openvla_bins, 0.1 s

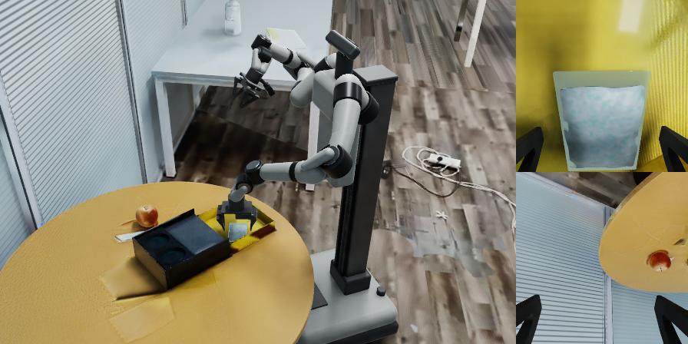R -73 -277 2048, -54 78 33, 31 54 -78, 89. L -71 192 1863, 1 83 56, 100 1 -3, 89. Camera 1239, 0 -83 -56

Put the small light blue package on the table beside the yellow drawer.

128 128 128 128 128 128 253 128 130 129 128 128 128 253
